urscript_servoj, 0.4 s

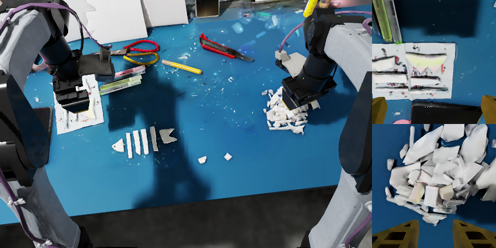R joints -3 116 89 -64 0 -28, 376 -254 70, -1 0 -100, 41 -91 0, 26. L joints 7 117 100 -74 -1 80, 383 281 113, -1 1 -100, -96 -29 1, 82. Camera 0 -5 719, 44 4 -90, 2 -100 -3
servoj([-0.0575, 2.0175, 1.5475, -1.1119, 0.0028, -0.4862]) # right
rq_move(183) # right
servoj([0.1225, 2.0368, 1.7406, -1.2889, -0.0092, 1.4008]) # left
rq_move(31) # left

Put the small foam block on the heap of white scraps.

servoj([-0.0117, 1.9311, 1.4825, -1.1270, 0.0023, -0.4954]) # right
